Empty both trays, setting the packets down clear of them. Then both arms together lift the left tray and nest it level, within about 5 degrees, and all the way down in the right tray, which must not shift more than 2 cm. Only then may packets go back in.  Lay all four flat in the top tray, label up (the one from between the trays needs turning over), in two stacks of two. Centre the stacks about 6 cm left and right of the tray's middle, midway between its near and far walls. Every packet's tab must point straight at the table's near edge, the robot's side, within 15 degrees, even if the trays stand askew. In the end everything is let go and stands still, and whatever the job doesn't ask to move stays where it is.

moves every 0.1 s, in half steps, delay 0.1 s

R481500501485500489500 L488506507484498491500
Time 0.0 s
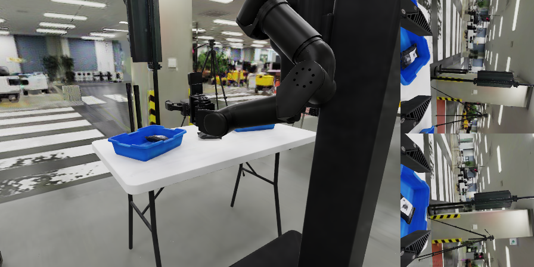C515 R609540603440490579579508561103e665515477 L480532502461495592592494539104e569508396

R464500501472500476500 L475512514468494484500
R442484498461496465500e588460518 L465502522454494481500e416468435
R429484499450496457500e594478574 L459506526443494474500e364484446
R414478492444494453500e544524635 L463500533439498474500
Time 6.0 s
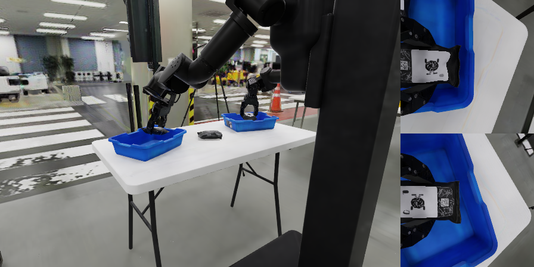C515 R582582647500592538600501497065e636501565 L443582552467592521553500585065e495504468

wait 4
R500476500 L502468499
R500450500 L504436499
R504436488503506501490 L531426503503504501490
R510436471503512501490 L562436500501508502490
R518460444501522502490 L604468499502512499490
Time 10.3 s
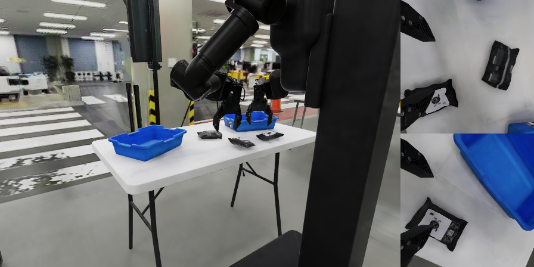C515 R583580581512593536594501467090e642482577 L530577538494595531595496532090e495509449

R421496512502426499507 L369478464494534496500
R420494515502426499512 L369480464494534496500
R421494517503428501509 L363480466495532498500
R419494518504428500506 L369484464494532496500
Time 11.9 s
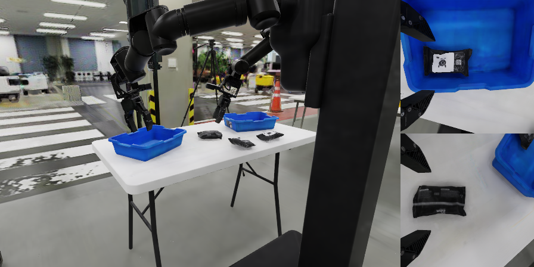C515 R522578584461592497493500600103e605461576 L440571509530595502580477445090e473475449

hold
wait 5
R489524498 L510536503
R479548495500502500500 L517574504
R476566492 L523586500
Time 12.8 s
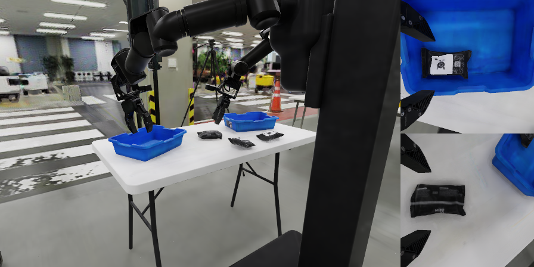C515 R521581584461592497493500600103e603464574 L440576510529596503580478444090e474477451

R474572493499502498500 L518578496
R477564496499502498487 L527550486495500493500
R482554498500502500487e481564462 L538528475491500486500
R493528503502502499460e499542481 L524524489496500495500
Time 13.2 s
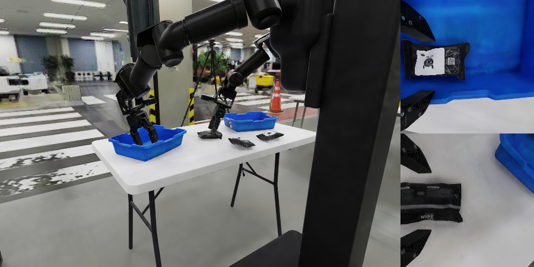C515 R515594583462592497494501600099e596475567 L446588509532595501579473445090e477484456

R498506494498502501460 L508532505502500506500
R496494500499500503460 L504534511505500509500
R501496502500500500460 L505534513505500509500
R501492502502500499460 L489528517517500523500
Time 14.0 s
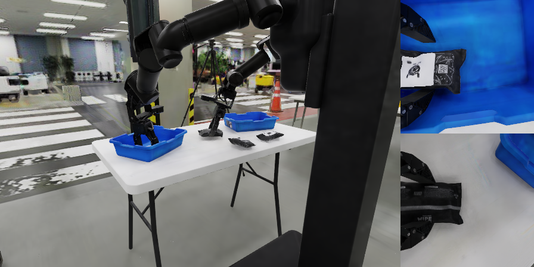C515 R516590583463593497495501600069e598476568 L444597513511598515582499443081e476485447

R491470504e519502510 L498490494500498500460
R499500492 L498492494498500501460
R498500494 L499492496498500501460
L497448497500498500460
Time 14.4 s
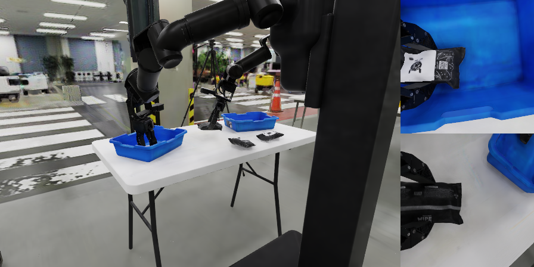C515 R515584583462592497494501600069e601472571 L444595513511598515582499443056e476484445

L497406497500500500460
L494430502
L498476505
hold
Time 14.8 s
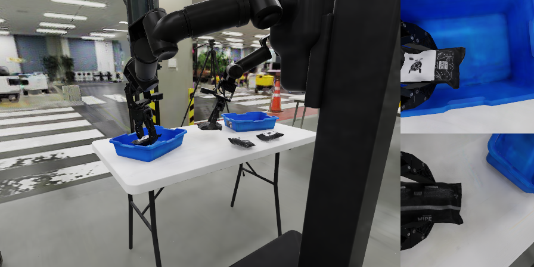C515 R515584583462592497494501600069e601472571 L443583513511598515582499442056e474478440

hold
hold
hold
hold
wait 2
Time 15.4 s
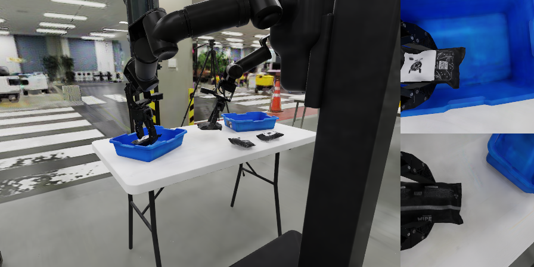C515 R515584583462592497494501600069e602473571 L443583513511598515582499443056e474478439

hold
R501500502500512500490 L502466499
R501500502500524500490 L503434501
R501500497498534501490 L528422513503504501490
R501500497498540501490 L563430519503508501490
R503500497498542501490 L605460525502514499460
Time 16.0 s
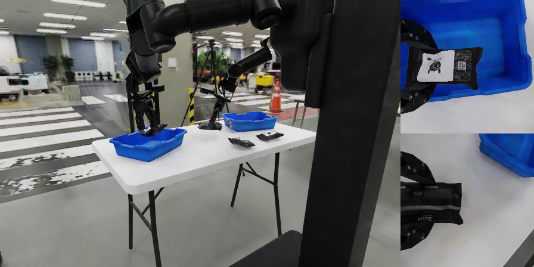C515 R515584584462592506514499599069e603475571 L447572512511598514581499442063e473474435

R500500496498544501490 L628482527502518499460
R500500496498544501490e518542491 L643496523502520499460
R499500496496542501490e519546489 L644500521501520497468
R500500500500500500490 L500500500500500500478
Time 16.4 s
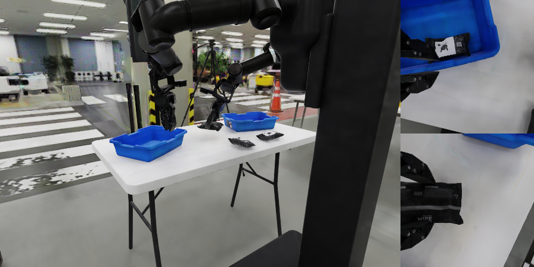C515 R515583584466592518545499589068e605480570 L472568517512598513575500433015e473472434

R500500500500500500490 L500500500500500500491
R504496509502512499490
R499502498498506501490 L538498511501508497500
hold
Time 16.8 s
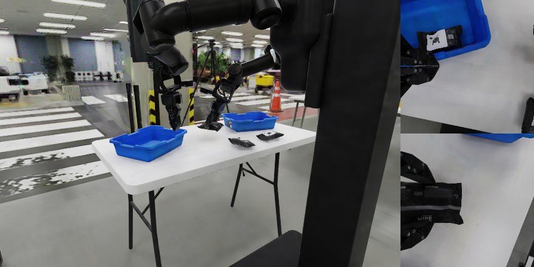C515 R515583584467592519548499588068e606483570 L475568517512598513573500432000e473473434

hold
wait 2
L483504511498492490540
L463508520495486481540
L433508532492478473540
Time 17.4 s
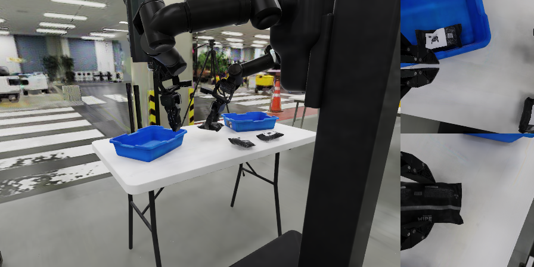C515 R515584584467592519548499588068e606483570 L474569518517598512575495434017e473474437

L421510540492474467540
L420510537493474471540
L430510529493476477538
L461506517496486489524
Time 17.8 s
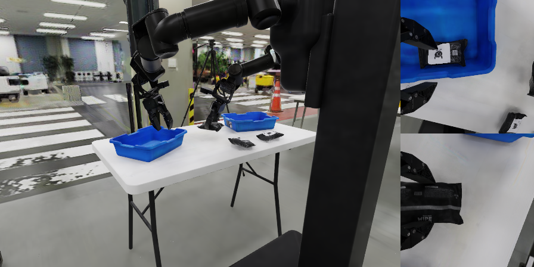C515 R515584584467592519548499588068e606483570 L460571524537593510581474447070e474477450

L484502508499494498511
hold
hold
hold
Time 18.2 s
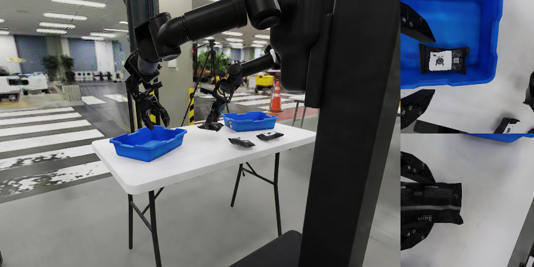C515 R515584584467592519548499588068e606483570 L457572526539592510582471451087e475480456

hold
L507538506501502497500
L515578511501504497500
L519596506
L514588503498502501500
L504564505501502504500
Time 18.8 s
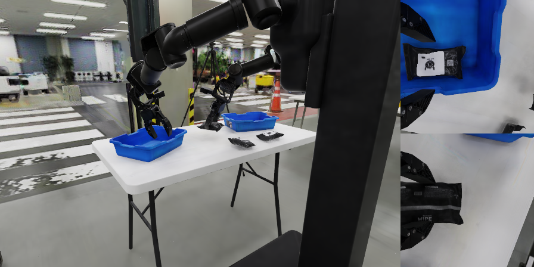C515 R515584584467592519548499588068e606483570 L460585529540591511580470449087e479486462

L498544507503500507500
L495532508504498511500
L500532513506500511500
L485526516516500526500
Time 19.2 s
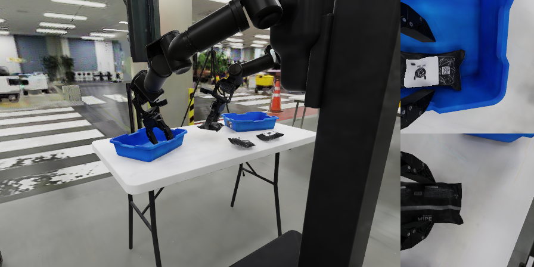C515 R515584584467592519548499588068e606483570 L460594531535593513582477448087e482490465

L469522520526500541500
L484504504516502526482
L504492494502502506482
L499488498500500500460
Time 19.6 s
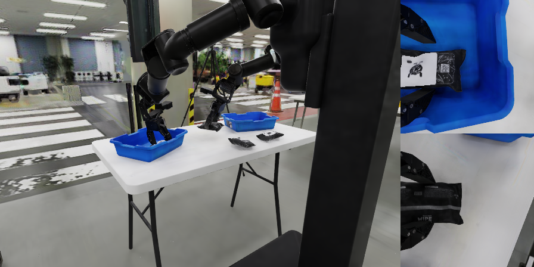C515 R515584584467592519548499588068e606483570 L456597534517595525584499446079e480490456

L494488496500500500460e500502489
L494490496500500500460
L499492496500498500460
L497450497500498500460
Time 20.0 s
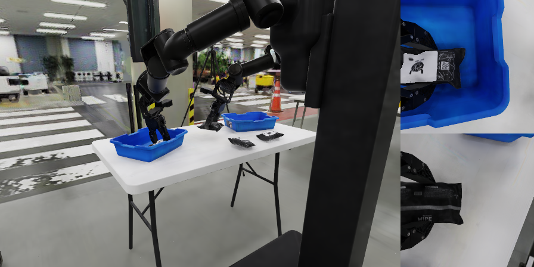C515 R515584584467592519548499588068e606483570 L456595534517595525584499446058e479489454

L497408497500500500460
L493428505
L498476505
L503502497
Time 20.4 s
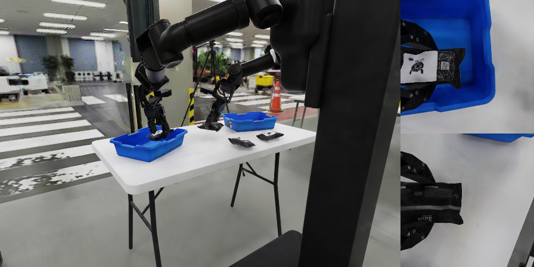C515 R515584584467592519548499588068e606483570 L455582534517595525584499446058e476484450

L500502496
L500502496
L499502496
L499502496
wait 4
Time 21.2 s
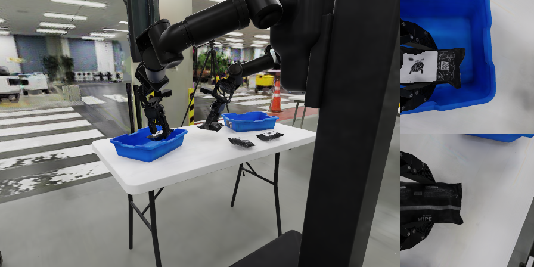C515 R515584584467592519548499588068e606483570 L455583534517595525584499446058e476484449

R500500500500508500490 L500466500
R502500499500514500490 L502434499
R500502496498522501490 L533422503503506501490
R500502494498528501490 L568430500503512501490
R500504494499528503490 L611460495503520501490
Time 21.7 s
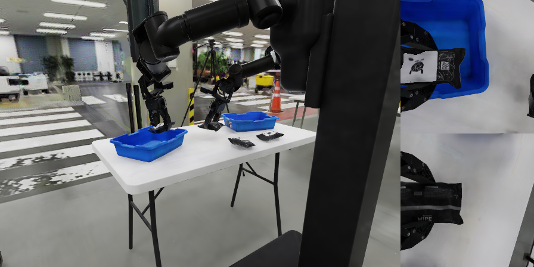C515 R516583585470592524559499581068e607485569 L460572532517596524583499445058e474480445

R498506490497528503490 L631482491503522501490
R502512493498526501490 L647498483501524497490
R500514494498524501490 L647500481500524500490
R500520494498520501490 L640514481500524500490
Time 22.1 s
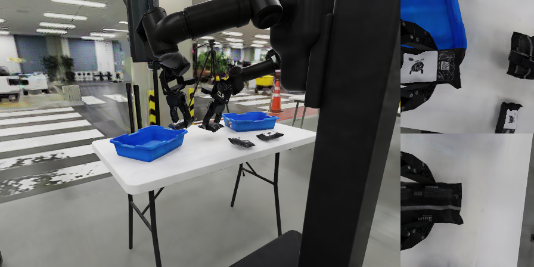C515 R515584584474592529574500567068e607489566 L485568529519596522575500434058e474479440

R503524497498516501490 L640528486501524497490e518546513
R503526497500512500490 L631554485499522498490e526560518
R503528497500510500490 L627570486501520497490
R503532497 L598582487499514498490
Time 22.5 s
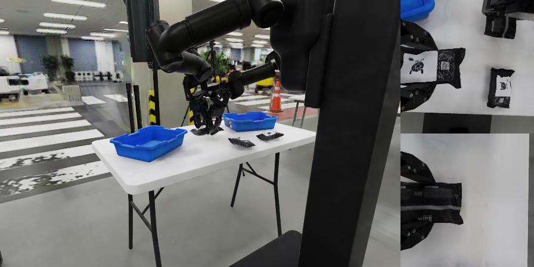C515 R515588584476592531581501559068e606493563 L511576527522596519564500423058e478487442

R504534499 L570588489499510498490
R504530500 L533574498
R504524499 L514560497
R503512501499500498523 L499528503500500500533
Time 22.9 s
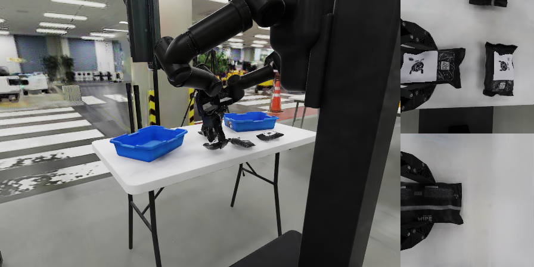C515 R515594584477592531582501558068e604495561 L523592525524595517559500419058e483496446

R502504499499500498523 L503506501500500500533
R502500499500500500519 L504498505502502499528
R502500499500500500508 L504498505502502499512
L502498506
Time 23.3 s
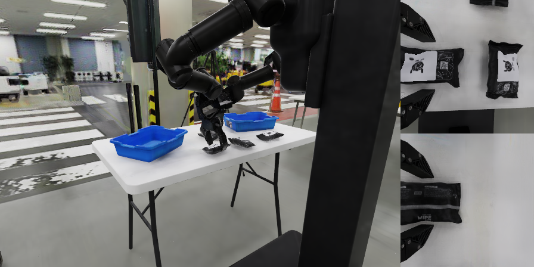C515 R515595584477592531582501558089e603495560 L523594524525595517559499419088e483497446

L500498504
hold
hold
hold
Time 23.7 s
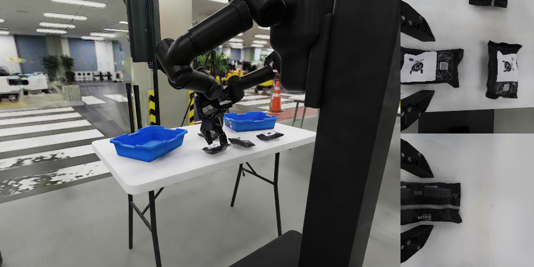C515 R515595584477592531582501558089e604495561 L523594525524595517559500419090e483496446

R500484500 L501464502
R500466500 L500426500
R494444500 L482404496506488498500
R494434500 L467400487509476495500
R487434494500496506500 L439432469514454491500
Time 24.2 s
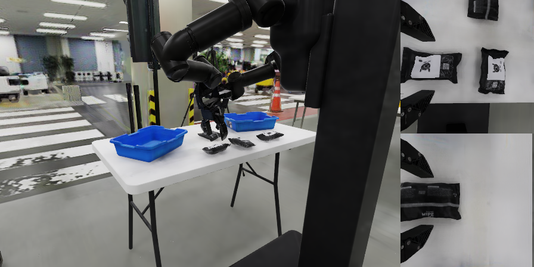C515 R516588584478593531582500557089e606493563 L522580524525595520563500423090e480492441

R483438489499496509500 L423460459518440487500
R476446481498494511500 L407480441517432483493
R470452477497490516500 L404482442519430482493e510412372
R462460467497488520495 L397486436517428483475e503378405
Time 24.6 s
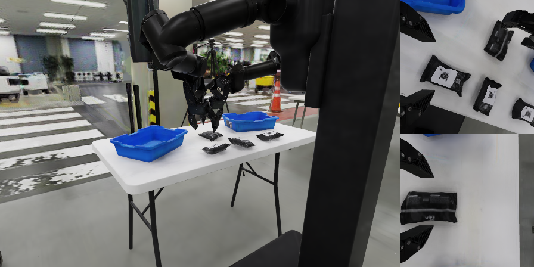C515 R513577581471591529579506560089e610491567 L506570517522587544590499457087e480480418

R459466464496486523495 L402490432515428484478
R455474455495484526471 L403496430513432484473
R474486476497492516473e513514495 L444506448505460492483
R474488471497490516480e510518492 L443510445505460490490
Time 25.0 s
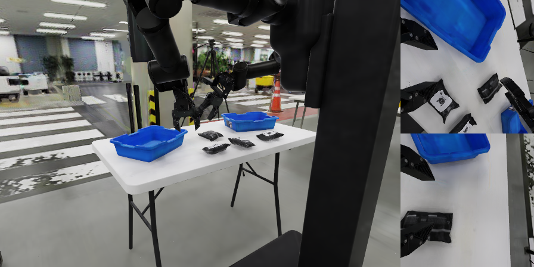C515 R505570574455586523571519567074e614491568 L487567507506578563599490503058e479456407

R459484458496486523485 L424496452517440483500
R453484449495484526491 L401508428515430484500
R454488451495484526494 L409510429516430481500
R456494452495484526500 L410510431516430481500
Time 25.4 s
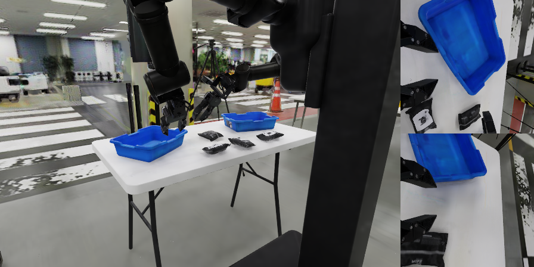C515 R496567566439578515560532573054e616494567 L471565497485569571587476543052e479450407

R456500450495482526500 L412510437517432483500
R456504452496484525500 L416510442517432483500
R470516466497490516500 L432516455514446486500
R482526475497492510500 L452524469513460489500
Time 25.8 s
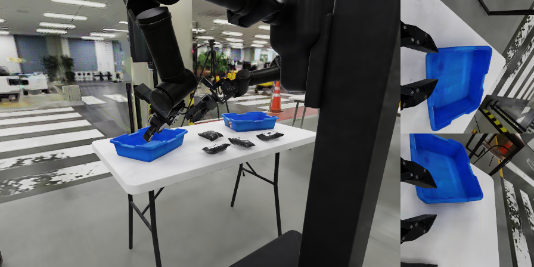C515 R487567557425566505544544578053e615497564 L452567485459564565553459574052e480454405

R492518490498496505500 L475516484506478493500
R499508498 L494506496
hold
hold
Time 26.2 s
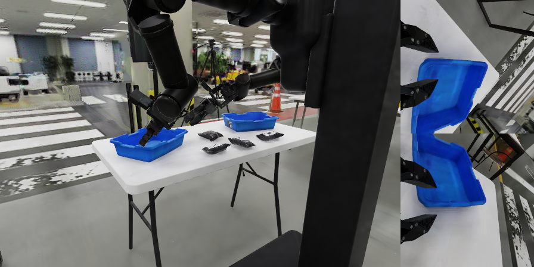C515 R486570555423563503541546579053e614499562 L448570482453563561541454579052e481458404

hold
R489512498 L494514507
R480528499 L488528513
R472540500 L479536523
R468546501 L474540527
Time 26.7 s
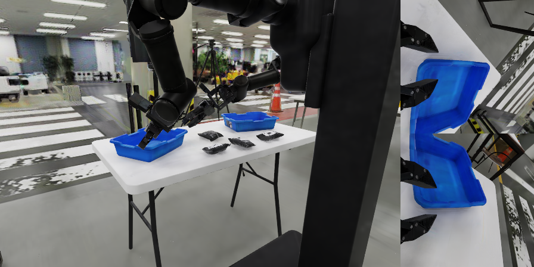C515 R483573555422563502540547578053e611500560 L446574484453564561541454579052e481462404

R468538501502500499491 L474532527501500502492
R475530501502502499491 L478524521501500502492
R485516501502502499460 L486510514501500502460
R497506499500500500460 L495500504500500500460
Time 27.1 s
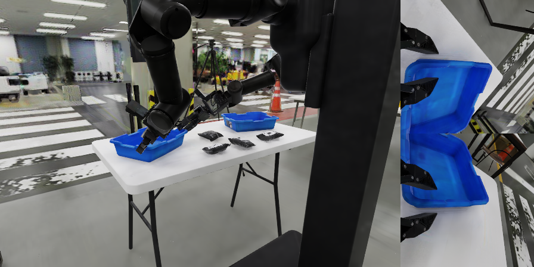C515 R477579555422563503541547579042e603501555 L442580488453563561541454579041e483470404

R503500501500500500464 L498498501500500500464
R501498497500498500482 L501496504501502502482
R499494496500498500483 L501492504501502502482
R499490496500498500483 L501490502502502499482
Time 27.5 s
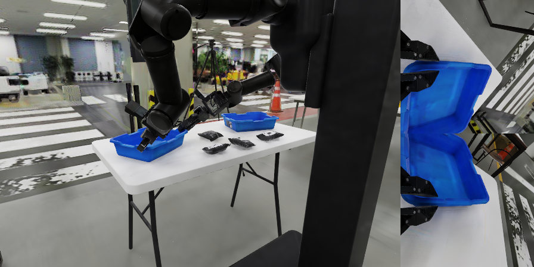C515 R477580555423563504541546578018e603501555 L442580488452563561541454579018e483470404

R499462496500498500483 L501462502
R499434496 L501434502
R496448500 L500450504
R496480500 L500482504
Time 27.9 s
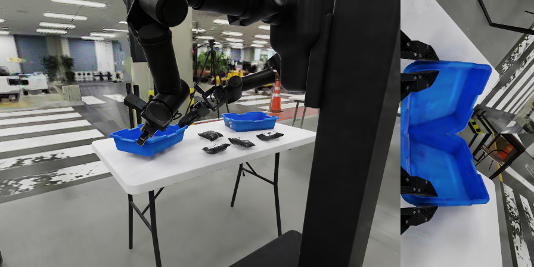C515 R477572555423564503541546578018e605499558 L442573488453563561541454579018e481463404

R500498496
R500498496
R499498496
R499498496
R499498496
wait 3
R512478508 L512478510
R524456519500502500490 L523456521
R552444536500508500490 L540446545501506502490
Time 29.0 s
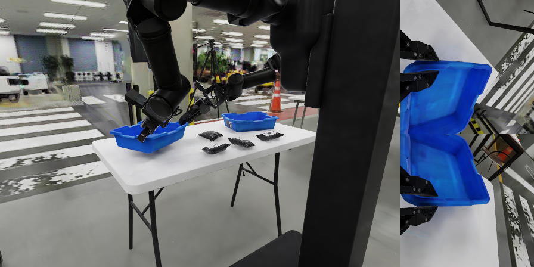C515 R479569556423564503541546579018e608498560 L443569489453564561541454579018e481460404

R576444548501510502490 L554446563501510502490
R596456558499514503490 L566454578502514499490
R608468560498518501490 L572464584502516499490
R613474562500518500490 L574470590502518499490
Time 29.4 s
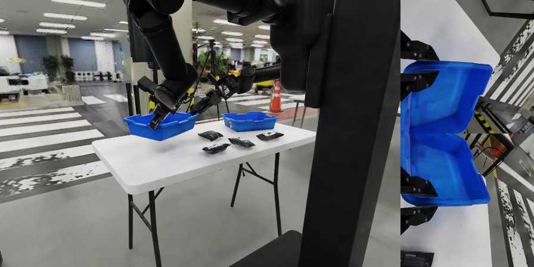C515 R495559566423563509547546575018e626495568 L455559502458563565548455575018e480458405

R613474562500518500490e617498503 L575470592502518499490
R611474563500518500490e614496496 L573470592503516501490
R611478563498518501490 L573472592502516499490
R611484563498518501490 L576478595504516499490
